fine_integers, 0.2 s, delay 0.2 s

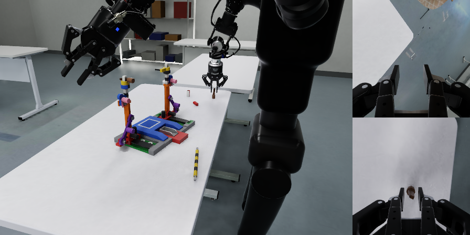R 333 -416 49, 5 -25 -97, -98 -19 0, 26. L 452 472 327, 53 39 -75, 39 67 63, 38. Camera 28 912 470, 34 -85 -40, -93 -37 0
33272,-41638,4898,22842,-18847,2960,2631,45238,47235,32677,7976,24812,7978,3762

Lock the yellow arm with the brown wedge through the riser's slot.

33291,-41762,3888,22885,-18813,2940,2576,45237,47243,32684,7979,24808,7977,3778
